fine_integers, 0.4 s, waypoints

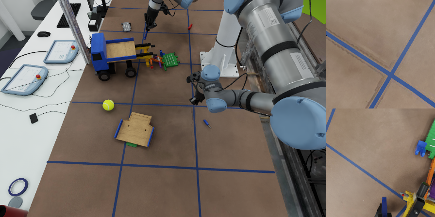R 530 -107 223, 31 -5 -95, -53 82 -21, 9. L 201 458 133, 0 -24 -97, -84 -53 13, 28. Camera 379 1118 998, 2 -57 -82, -100 -3 0
52953,-10665,22255,-8353,27221,-2005,938,20115,45779,13333,25707,-13970,1690,2846

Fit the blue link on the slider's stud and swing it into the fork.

54045,-10839,19058,-3495,31278,-30,42,12475,54700,8282,27308,-15176,152,2888
